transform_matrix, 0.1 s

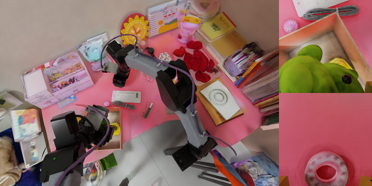R 491 -97 33, 20 20 -96, 71 -70 0, 56. L 290 76 138, 35 -50 -79, -81 -59 1, 63. Camera 115 10 702, 34 -21 -92, -52 -85 0
right matrix: 0.674 0.710 0.201 0.491 0.682 -0.704 0.200 -0.097 0.284 0.002 -0.959 0.033; gripper: 0.056
left matrix: 0.473 -0.809 0.349 0.290 -0.638 -0.587 -0.498 0.076 0.608 0.013 -0.794 0.138; gripper: 0.063

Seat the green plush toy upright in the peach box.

right matrix: 0.692 0.694 0.199 0.493 0.665 -0.720 0.198 -0.097 0.281 -0.005 -0.960 0.021
left matrix: 0.472 -0.809 0.350 0.293 -0.642 -0.587 -0.493 0.073 0.605 0.008 -0.796 0.114; gripper: 0.057
